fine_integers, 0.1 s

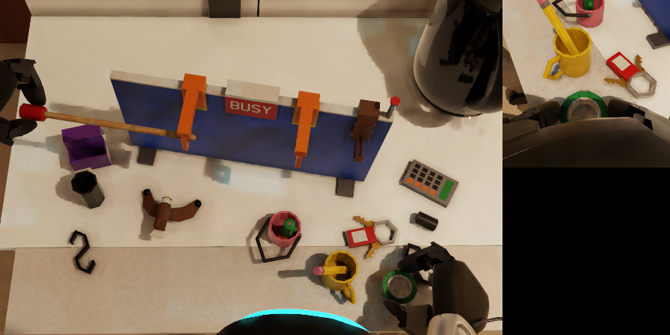R 232 -166 37, 26 68 -69, 93 -37 0, 44, tips -31 56 128, -29 108 123, -56 44 54. L 365 318 176, 22 -27 -94, 97 -6 24, 17, tips 6 74 129, 2 96 132, 43 41 59. Camera 16 30 871, 40 2 -92, 10 -100 2
23186,-16648,3700,-20976,-14282,-9000,4416,-3101,5584,12770,-2939,10833,12350,-5605,4433,5386,36497,31840,17640,20592,18832,-275,1675,623,7416,12917,210,9637,13215,4301,4095,5873

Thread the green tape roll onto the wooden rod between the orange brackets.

23307,-16674,3896,-20935,-14322,-9122,3062,-3101,5584,12770,-2946,10858,12353,-5605,4433,5384,36517,31830,17646,20586,18835,-259,0,624,7419,12914,222,9687,13232,4300,4095,5865
